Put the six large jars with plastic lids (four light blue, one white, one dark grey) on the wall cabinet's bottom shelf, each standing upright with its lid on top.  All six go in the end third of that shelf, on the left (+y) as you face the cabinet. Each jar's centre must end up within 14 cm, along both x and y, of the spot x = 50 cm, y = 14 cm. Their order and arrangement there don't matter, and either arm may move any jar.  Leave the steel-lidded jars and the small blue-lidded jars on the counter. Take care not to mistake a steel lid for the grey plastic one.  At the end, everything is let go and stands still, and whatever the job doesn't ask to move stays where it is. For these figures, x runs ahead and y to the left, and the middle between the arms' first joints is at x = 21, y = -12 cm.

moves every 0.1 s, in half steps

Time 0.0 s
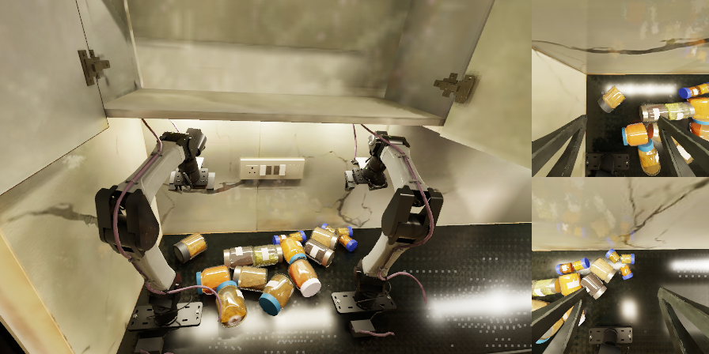C528 R596613446497589546599498510090 L445616431496590544600500510090

L501512504498518502500
L503526508497534505500
L492550503489550510500
L481562497486560514500
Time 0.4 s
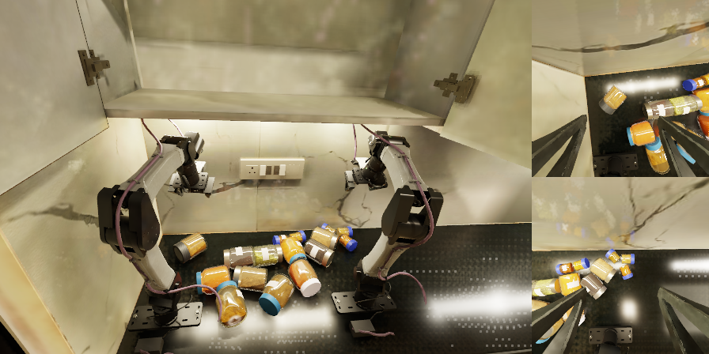C528 R596613446497589546599498510090 L444622431499591541600503496090

L466584491480570515500
L458602489476576516500
L453616483476578514500
L454620481476580512500
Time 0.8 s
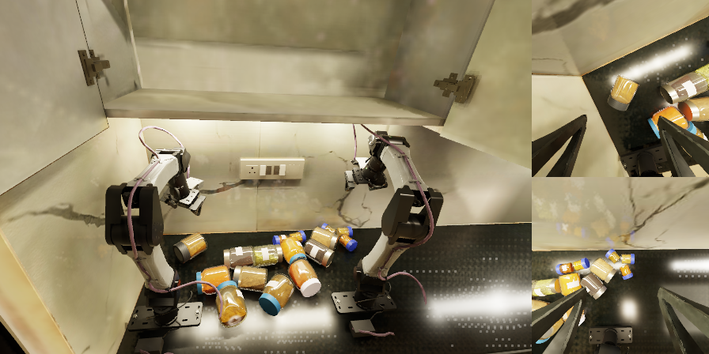C528 R596613446497589546599498510090 L435639428503596526594507466090

L456618477479574507500
L458614477482568503500
L468608475486552498500
L478604475487540496500
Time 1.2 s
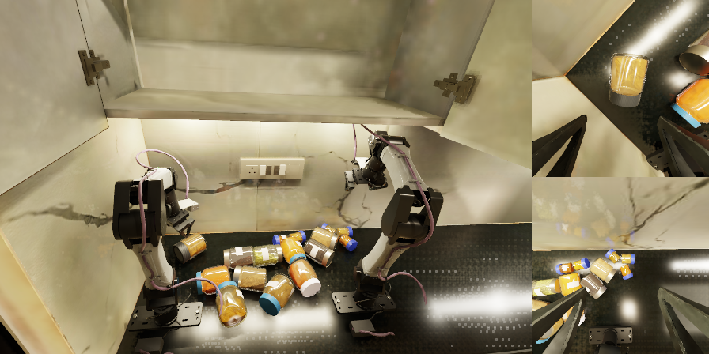C528 R596613446497589546599498510090 L427658422506599513581502442090

L495580481491528495500
L503560483493518495500
L507526491497510496500
L505504493
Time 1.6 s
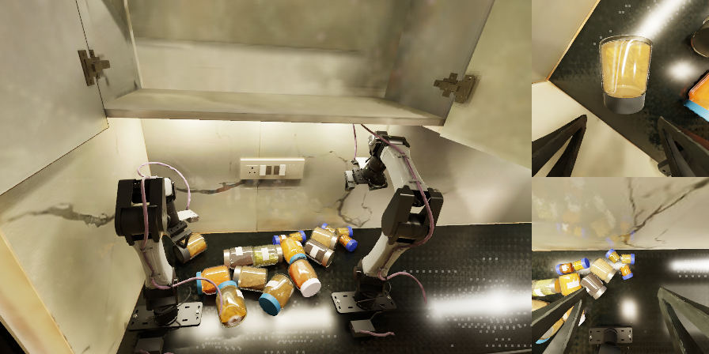C528 R596613446497589546599498510090 L426666421507599510576501435090

L505496493
L507496491
L507496491
L507496491
L507496491
L507496491
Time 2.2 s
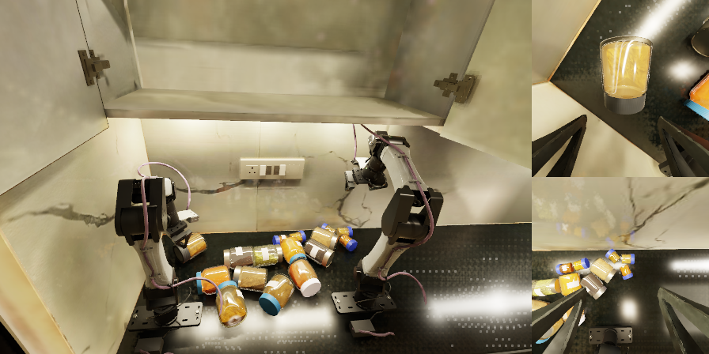C528 R596613446497589546599498510090 L427666421507599510576501434090

L507496491
L505496493
L503496495
L500496498
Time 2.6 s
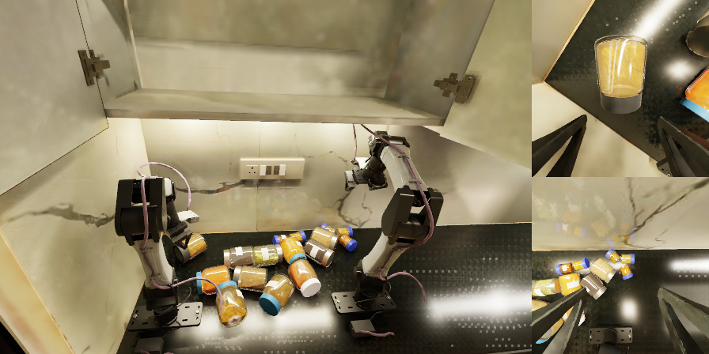C528 R596613446497589546599498510090 L427666419509599508575499434090

L498496500
L498496502
L498496502
L498496502
L498496502
L498496502
L498496502
L500496502
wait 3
L497530517505498505500
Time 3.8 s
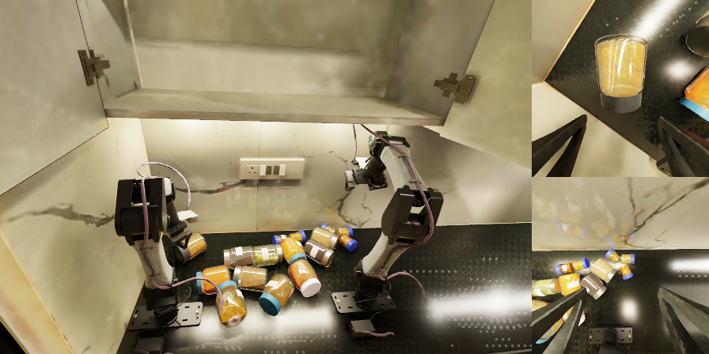C528 R596613446497589546599498510090 L427666420509599508575499434090

L491562534508496511500
L493594521504496510500
L494614501495496507500
L494596489493496505500
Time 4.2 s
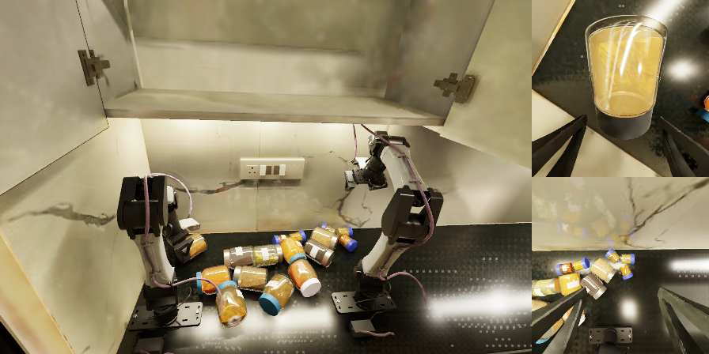C528 R596613446497589546599498510090 L427678420508599507576499435090

L494572491495498507500
L494542499501498506500
L494524501
L496514499500498502460
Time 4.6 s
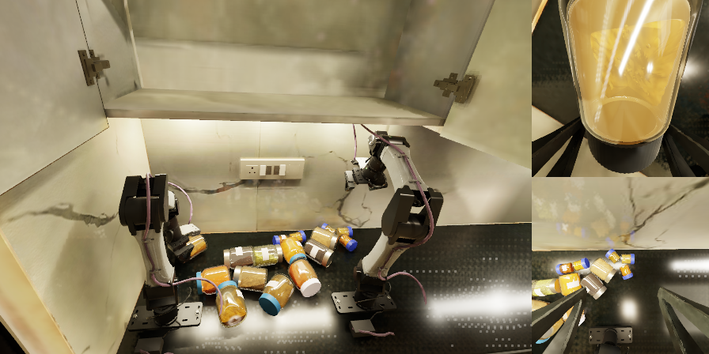C528 R596613446497589546599498510090 L427683420507599508576499435085

L499508496498498502460
L499508496498498500460
L501508496498500500460
L501508496498500500460
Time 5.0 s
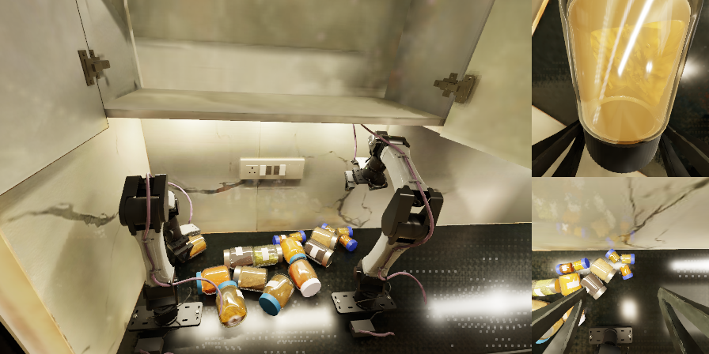C528 R596613446497589546599498510090 L427683420507599508576500435081

L501508496
L501508496
L501508496
L501508496
L501508496
L501508496
L499508496
L499508496
L499508494
L501508494
L502488498
L505468503502500498490
L506452499501502496490
L508434497501504496490
L510406511510522496490
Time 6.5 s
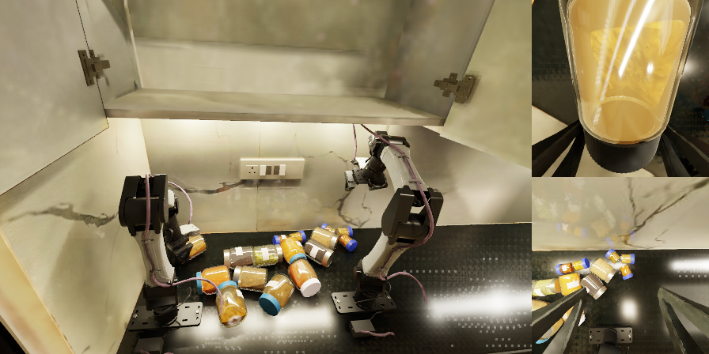C528 R596613446497589546599498510090 L427680418508600503575496434081

L512382526520538497490
L521396531522568496490
L530422525521592494490
L539482514513602494490
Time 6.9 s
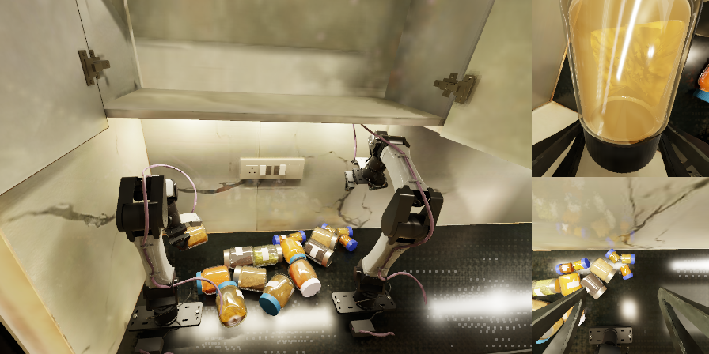C528 R596613446497589546599498510090 L428669422509599508553503415081

L540524510511602494490
L535550504507582491490
L531564501505562491490
L523552502505538491490
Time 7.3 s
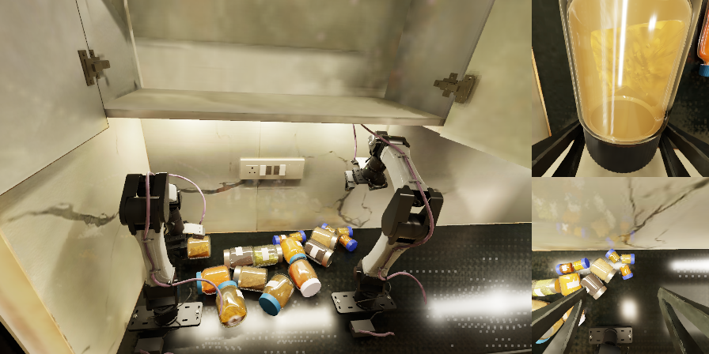C528 R596613446497589546599498510090 L432678419512599501519499402081

L520538509507524491490
L516522514509514490490
L516514510507508491490
L509502505503504493490
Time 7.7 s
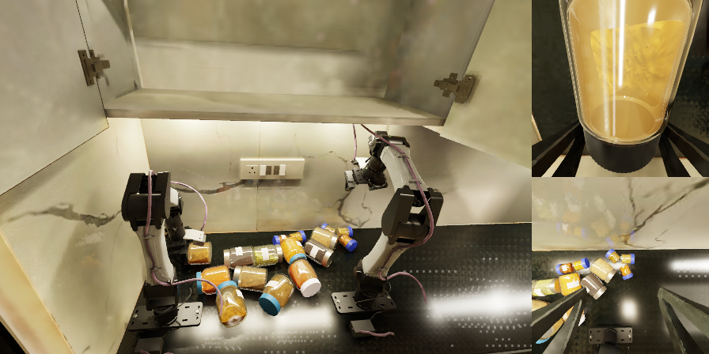C528 R596613446497589546599498510090 L432683419513599501512499401081

L500496498500502498490
L501496492496500499514
L504496485493502497510
L509478480491502495509
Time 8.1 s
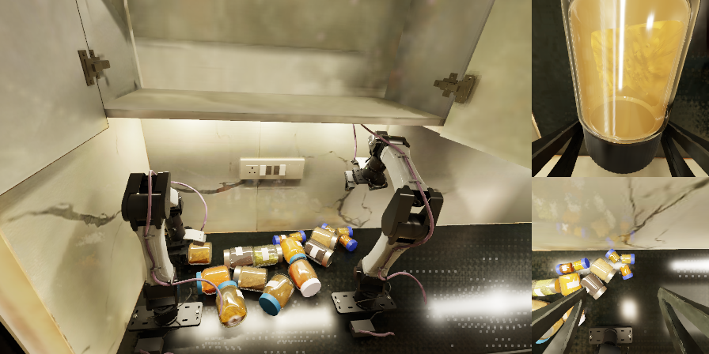C528 R596613446497589546599498510090 L432683419513599501512499401089

L514458475489504496500
L509428482491490497500
L503402493496474501500
L493390507501436506500
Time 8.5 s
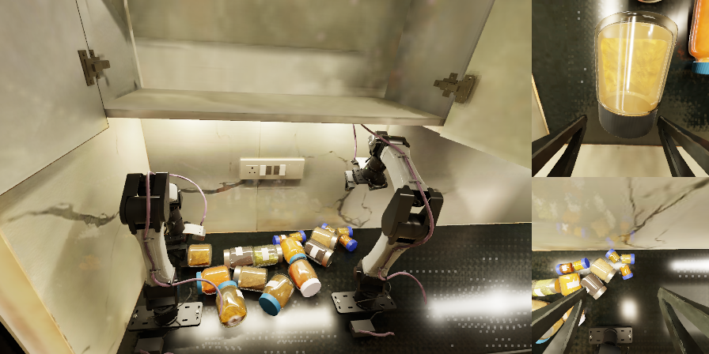C528 R596613446497589546599498510090 L432675419513599501519498402089

L483392509502404512500
L480416503500380512500
L482436499498368511500
L484452503501364508500
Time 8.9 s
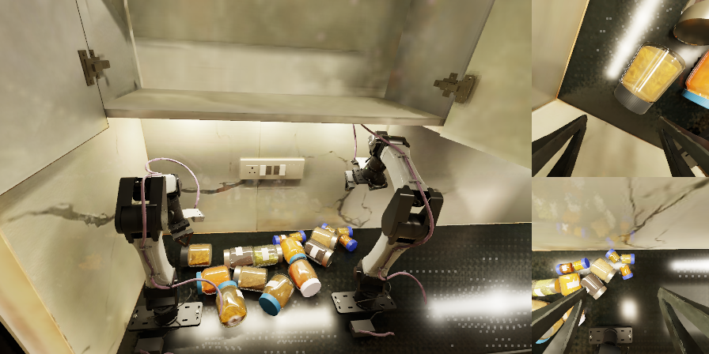C528 R596613446497589546599498510090 L430663422506600508565502424089

L484458511505362507500
L483462519513362508500
L483464523517362507500
L485470523520362509500
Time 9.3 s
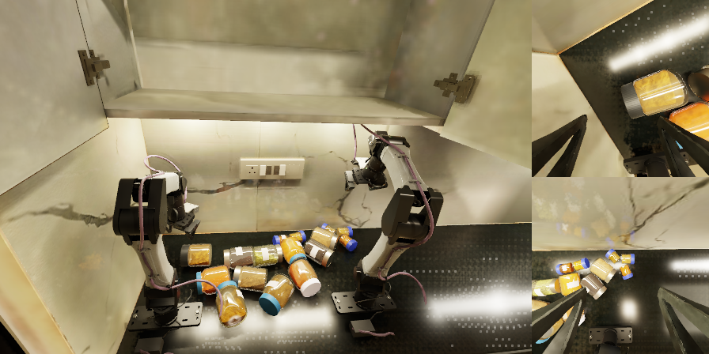C528 R596613446497589546599498510090 L429661423498600509597505478089

L485474523522362509500
L486484516520362509500
L487492508516362510500
L487500496512362512500
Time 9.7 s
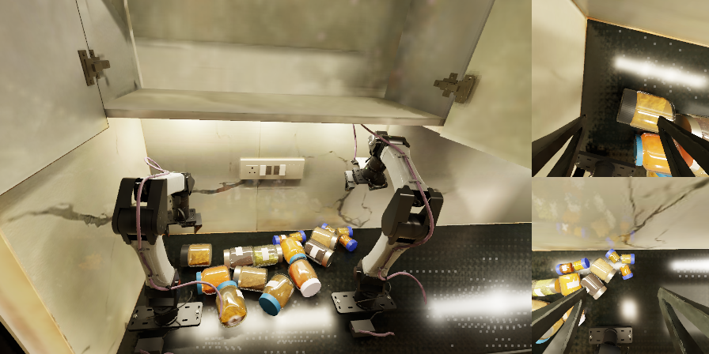C528 R596613446497589546599498510090 L430661424489599509592507540089

L488504486510364513500
L489504482513364516500
L488504476513366518500
L490508475511372520500
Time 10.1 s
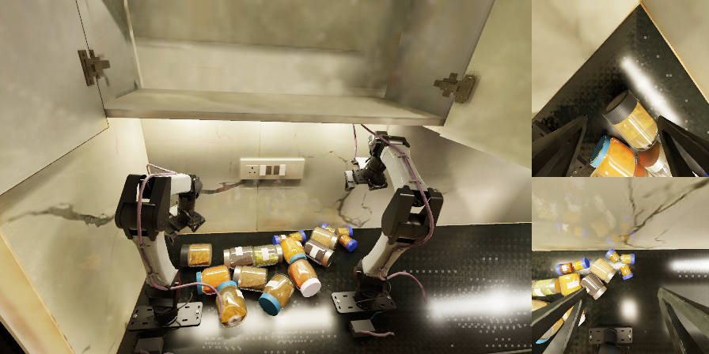C528 R596613446497589546599498510090 L430664422481598503551507586089

L488512474511378520500
L488510476509396521500
L486506478509412521500
L487502480505434519500
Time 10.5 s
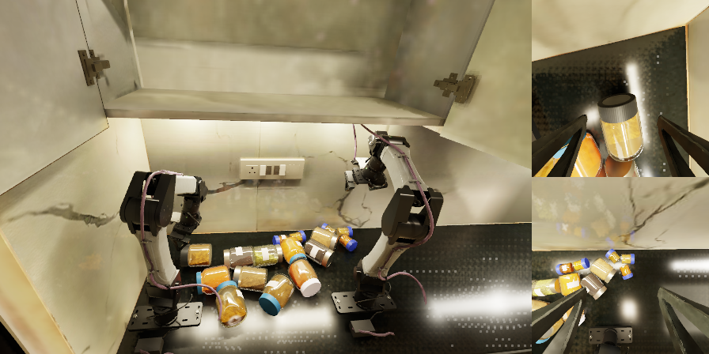C528 R596613446497589546599498510090 L431667420476597497505504600089

L485498480503452516500
L486492488502472512500
L487488494503484508500
L487488494501492506500
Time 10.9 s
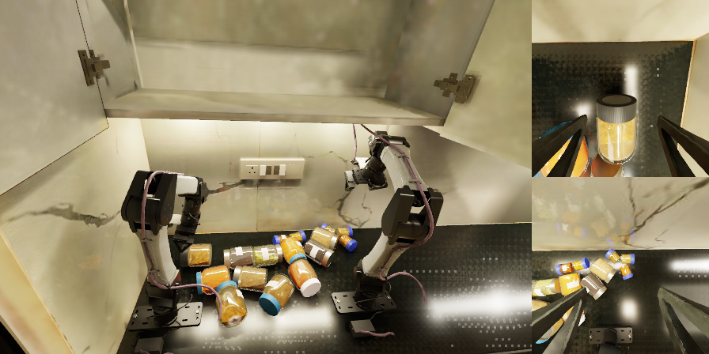C528 R596613446497589546599498510090 L431667420475597496490501600089

L487488494501496506500
L489488494499498506500
L489488496499498506500
L489488496499498506500
L489488496499498506500
L489488496499498506500
L489488496499498506500
L489488496499498506500
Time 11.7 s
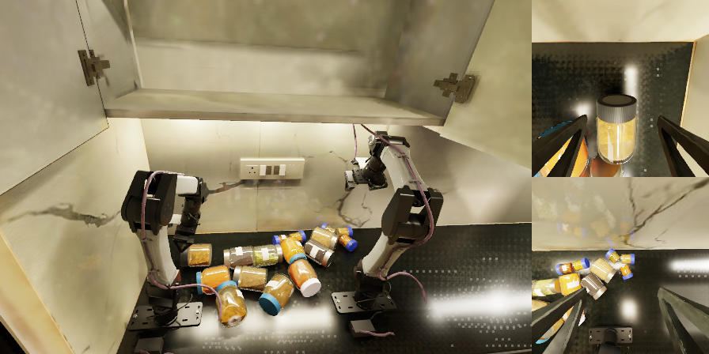C528 R596613446497589546599498510090 L431667419475597496489501599089

L491488495499498506500
L491490495
L493494497
L496496499
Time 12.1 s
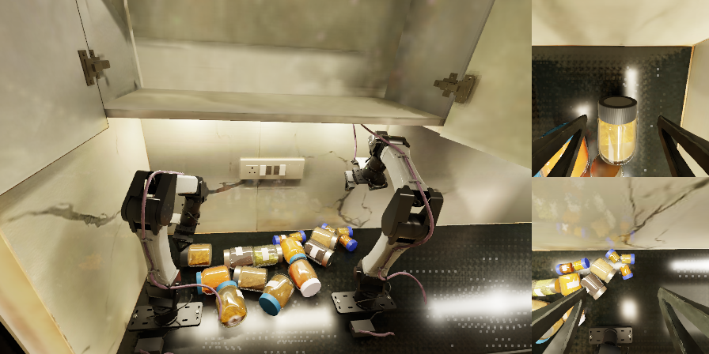C528 R596613446497589546599498510090 L430666419473596495489502599089

L498496498
L498496498
L498496498
L498496498
L498496500
L498496500
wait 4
L505508505508504499500
L510518511514508498500
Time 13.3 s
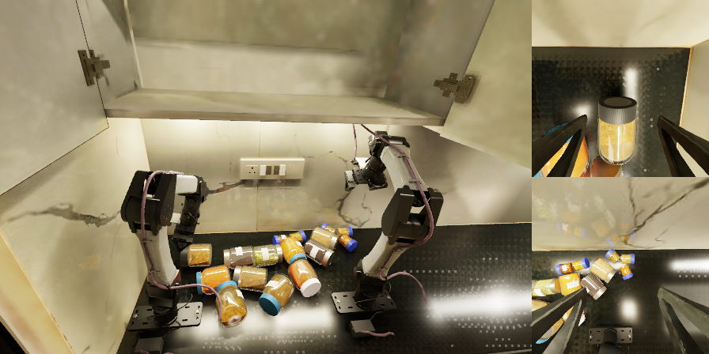C528 R596613446497589546599498510090 L430666419473596497489500599089

L512540512516510497500
L514558510514512498500
L512588502504510499500
L509608494496508501500
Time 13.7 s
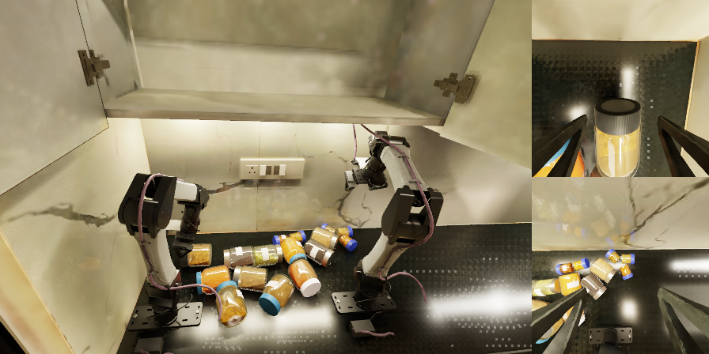C528 R596613446497589546599498510090 L430674418473596501491497599089

L507602491492506499500
L504586489492506499500
L506548499
L505526503
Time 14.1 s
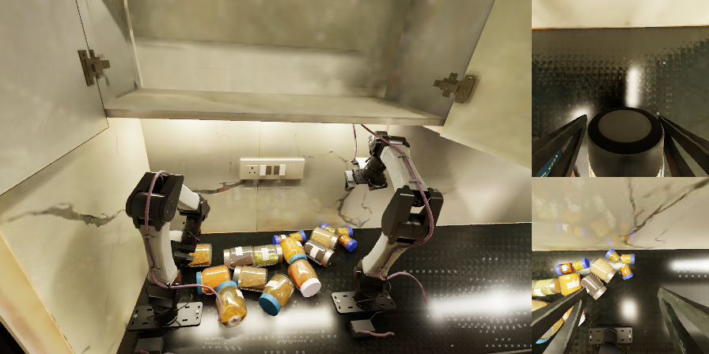C528 R596613446497589546599498510090 L430684416473596497491500600089

L503514504500504500460
L502510500498502500460
L502510498496502501460
L502510498496502499460
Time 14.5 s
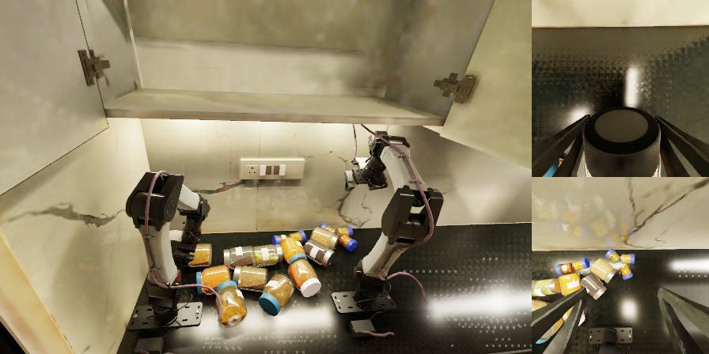C528 R596613446497589546599498510090 L430684417473596498491499600080

L502510498496502499460
L504510497
L504510497
L504510497
L504510497
L504510497
L504510497
L504510497
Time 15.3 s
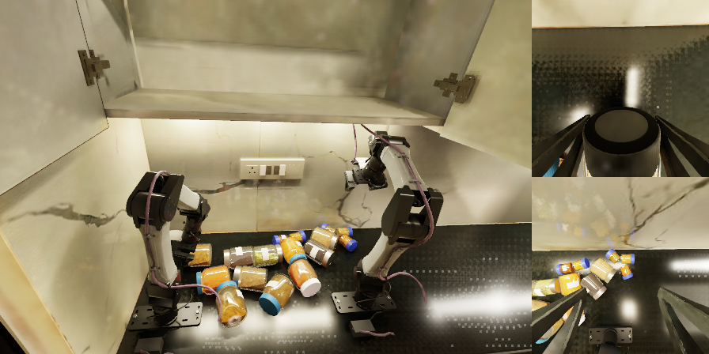C528 R596613446497589546599498510090 L430684417473596498491500600080

L504510497
L502510498
L501508496
L501508496
L501488494
L500470490496500501490
L500448486494502499490
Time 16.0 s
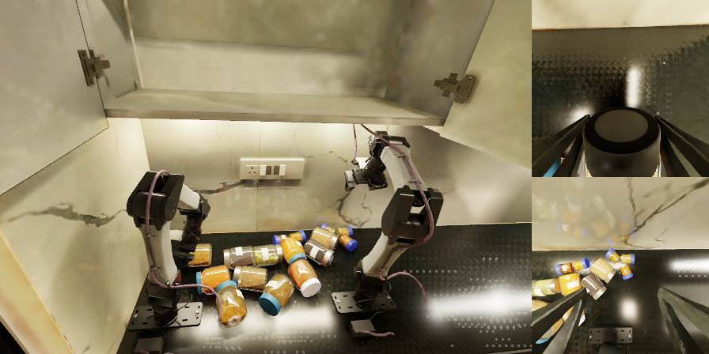C528 R596613446497589546599498510090 L430683416472596496492502600080

L500428486494504499490
L501398494503510495490
L503374495509516492490
L501348492521524491490
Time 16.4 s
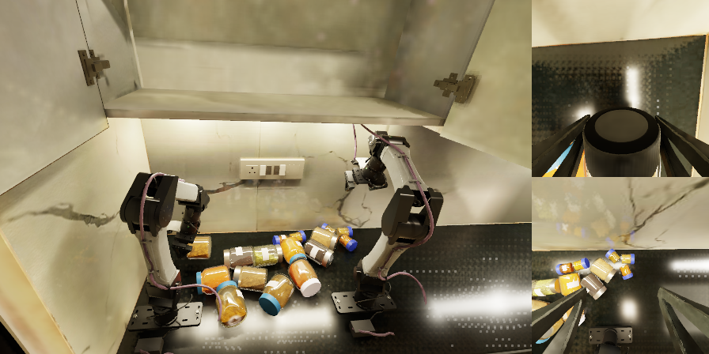C528 R596613446497589546599498510090 L430670417473596499497500600080

L497332484531530489490
L495326470540534487490
L496324462545538489490
L503328455551542492490
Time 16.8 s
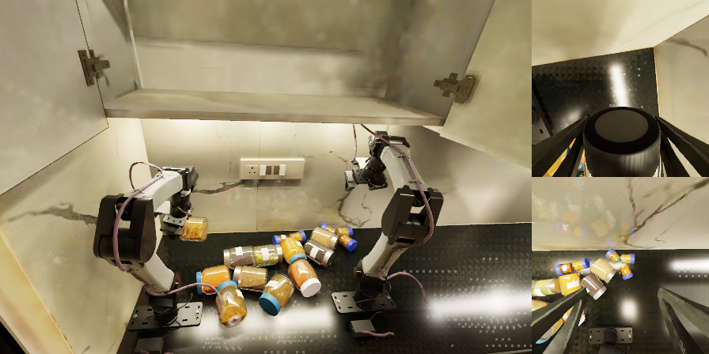C528 R596613446497589546599498510090 L429644415479595524511478597080

L508330452556544495490
L514332447562546498490
L517328444567544501490
L525324443572544506490
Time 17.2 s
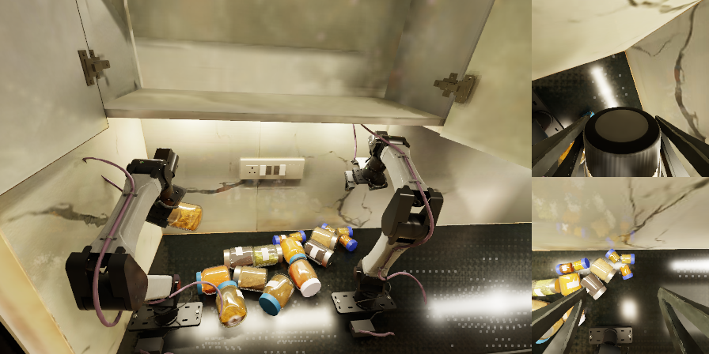C528 R596613446497589546599498510090 L429619405486584553528452583080

L531322440577542510490
L537318439577540514490
L539316441580536517490
L544310444580534521490
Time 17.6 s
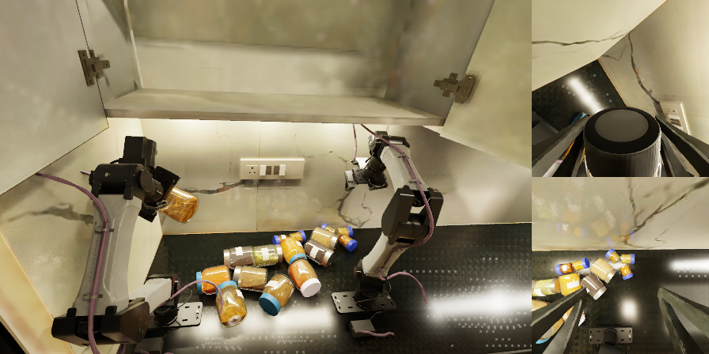C528 R596613446497589546599498510090 L432595394491562578543432559080

L546304444583532525490
L551288455586532532490
L551274463589530536490
L550270457591524538490
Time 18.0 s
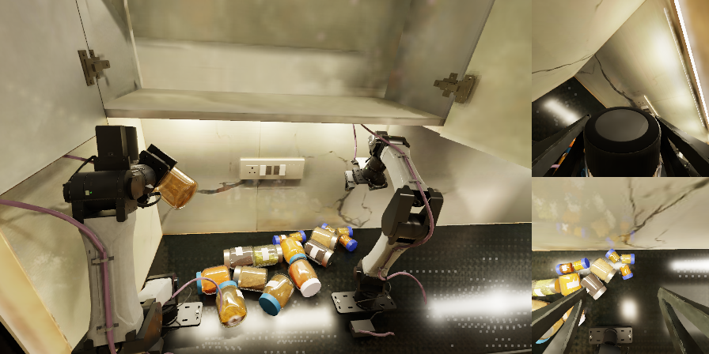C528 R596613446497589546599498510090 L437570385493534594557424531080

L549268453592522542490
L546266448592518544490
L545264440593514548490
R486508488495490497500 L539258439594510552490
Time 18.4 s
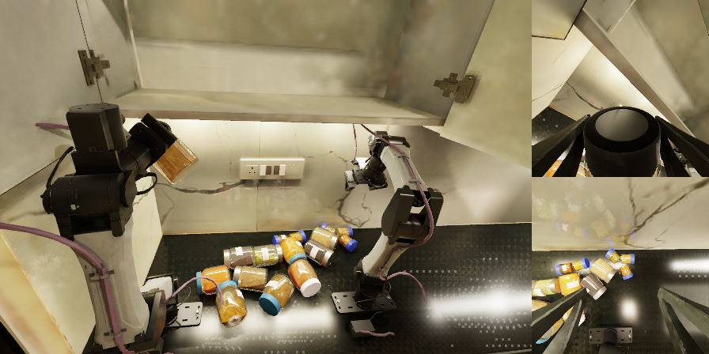C528 R596613446497589546599498510090 L442543377496501600571430503080

R472516476491478493500 L531256440594504556490
R448522466488460488500 L514256447594494556490
R432522458489448484500 L498260452593484558490
R402526445489430482500 L480276479586478555490
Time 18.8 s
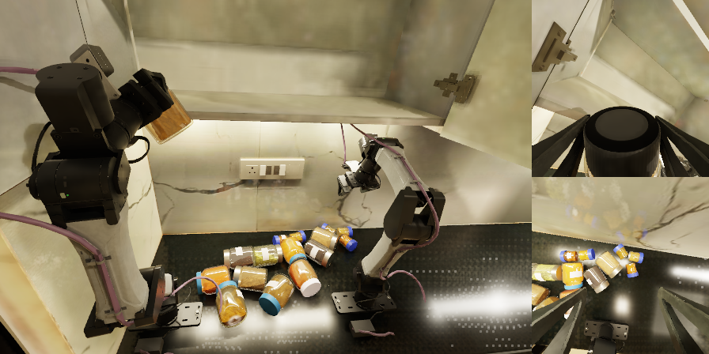C528 R586616443492591541595495530090 L443515374499469595586451485080

R382530436491416479500 L467290499580472554490
R371540428488404478500 L455326538564466546490
R372544424488402478500 L448356567549460541490
R376550421488402476500 L448394594536456537490
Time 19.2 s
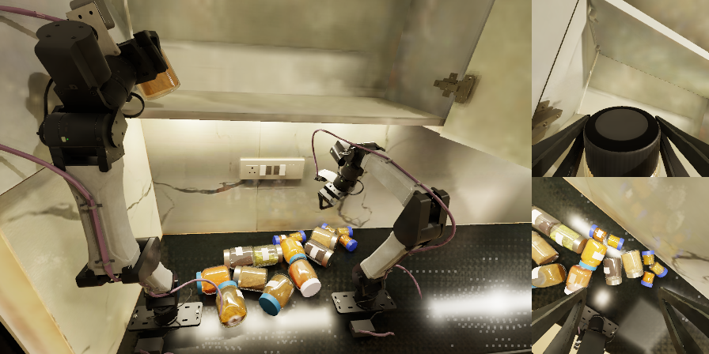C528 R563622432481594529567491574090 L436498390496456590596472490080

R378554421490402475500 L449420610526454532490
R379558418492402477500 L455434598523452531490
R379556416497402482500 L460436588523452529490
R386554407500402486500 L457436562527452526490
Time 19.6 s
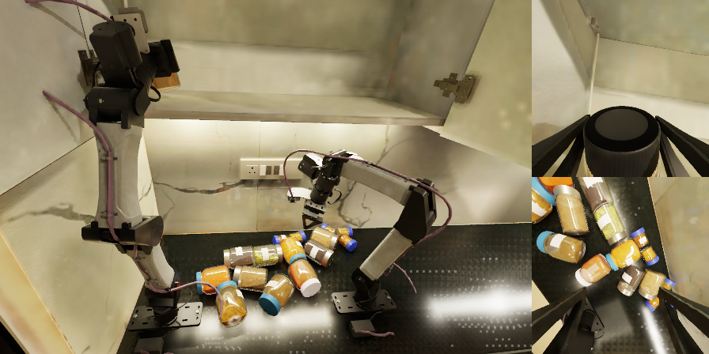C528 R542631417479597513517491598090 L430501422485466593599488511080

R392552398502402486500 L454434538530452521490
R400558387500402486500 L457434511531460517490
R407562379500404486500 L461422482537466514490
R419566373498406488500 L470420462538476510490
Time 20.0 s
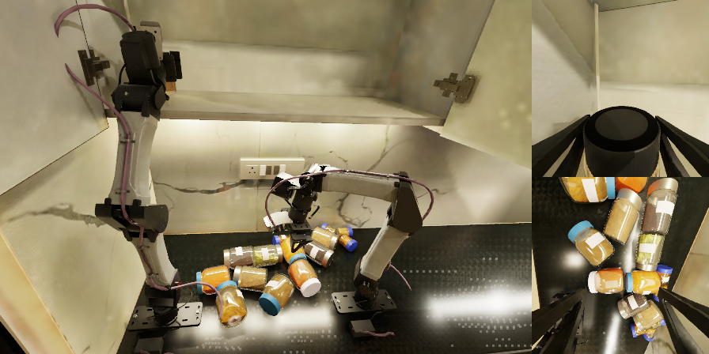C528 R525640398483599501464492593090 L423506438470471591595499531080

R424568369498406488500 L478424455536484508490
R436576367498410490500 L484442452527490502490
R443584363496414490500 L488462453520496497490
R463584386496432490500 L494466450518498497490
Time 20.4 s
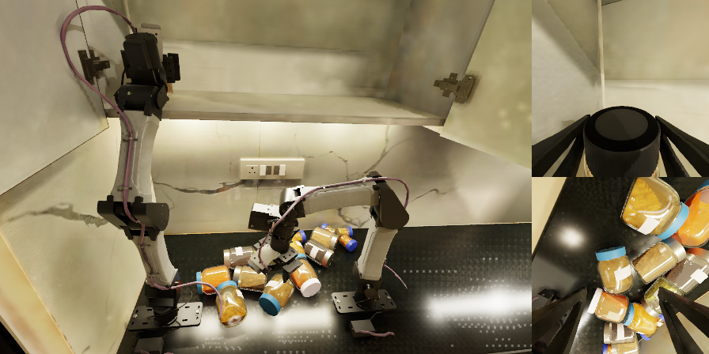C528 R514652376490599495425496566090 L420508439465473590593501536080

R478580412496448490500 L496464448518500497490
R497566454497470492500 L495478456512500496490
R509554478497484492500 L495492466505500495490
R511526494499494494500 L498500476499500496490
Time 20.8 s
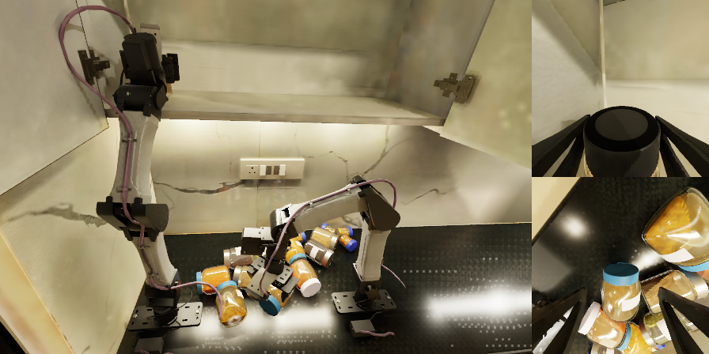C528 R513662369494600493415499553090 L420508438465473590593501537080

R508504501499498496500 L499508484496502499490
R506496499 L500508486
R508496499 L498508488
R508496499 L498508488
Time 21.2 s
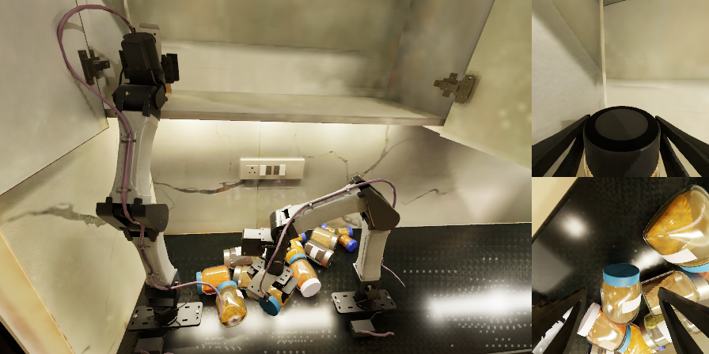C528 R513663369494600493415499553090 L420508438465474590593501536080

R508496499 L498508488
R508496499 L498508488
R508496501 L498508488
R508496501 L498508488
R506496499 L498508488
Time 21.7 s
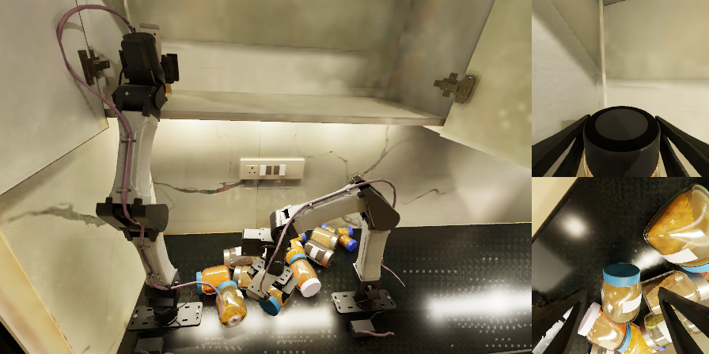C528 R513663369495600493415499553090 L420508438466474590593501536080

R506496499 L498508488
R506496499 L498508490
R504496499 L499508492
R506496499 L497506496
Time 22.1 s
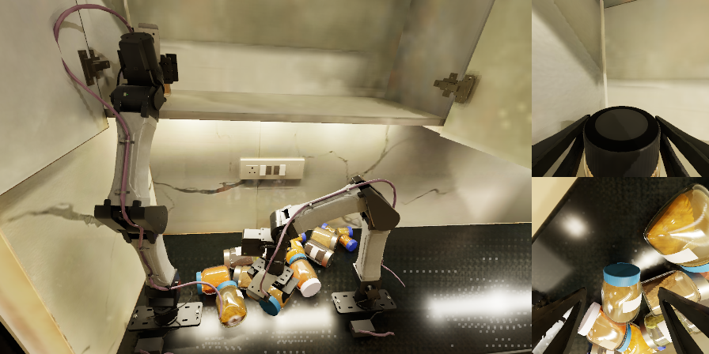C528 R513663369495600493415499553090 L420508436466474590593501536080

R506496499 L498506500
R506496499 L498506500
R506496499 L498504500
R504496499 L498504500
R504496499 L498504500
L498504500
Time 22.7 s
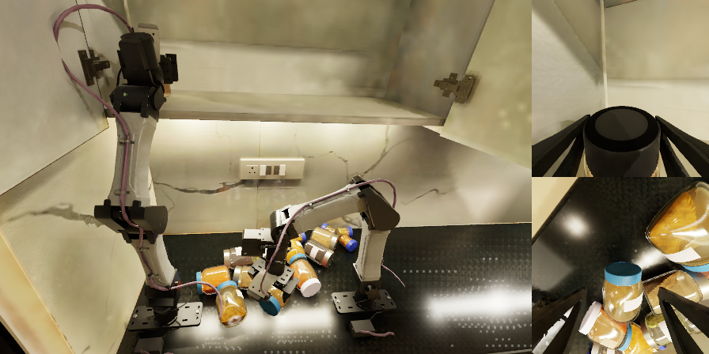C528 R513663369496600493415500553090 L420508436466474590593501536080

L498504500
L498504500
L498504500
L498504500
L498504500
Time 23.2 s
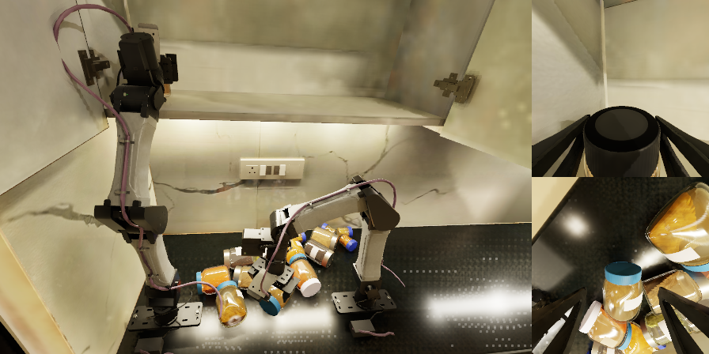C528 R513663369496600493415500553090 L420508436466474590593501536080

L498504500
L498504500
R483532495499506504500 L498502500500500498514
R464566490498512511500 L500498500500500500510
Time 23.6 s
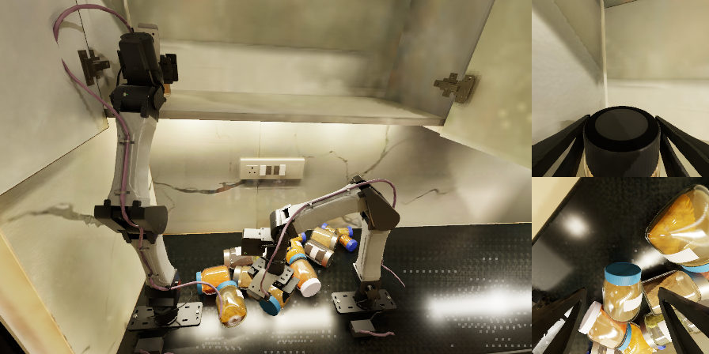C528 R512663369495600493415499553090 L420509437466475591593501536084

R474598492497510507500 L501482492507498503510
R495618493498508500500 L503450481519498507500
R505598493500506498500 L510426472532500509500
R503574493500504498500 L515412467536502510500
